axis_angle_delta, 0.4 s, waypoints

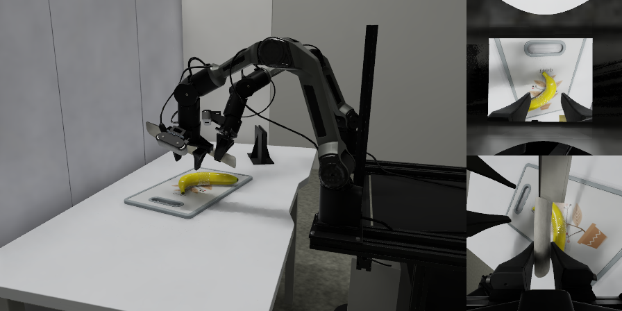R 352 81 105, 24 46 -86, 28 -87 -39, 26. L 407 183 114, 20 -30 -93, 95 -18 26, 59. Camera -18 1148 411, 28 -92 -26, -96 -29 0

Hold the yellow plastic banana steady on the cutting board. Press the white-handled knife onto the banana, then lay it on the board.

right position: 2.1 -0.9 1.8; rotation: -0.43 -0.65 0.63 12.4; gripper: 0.0
left position: -2.9 4.9 2.0; rotation: 0.01 0.07 1.00 6.7; gripper: 6.0
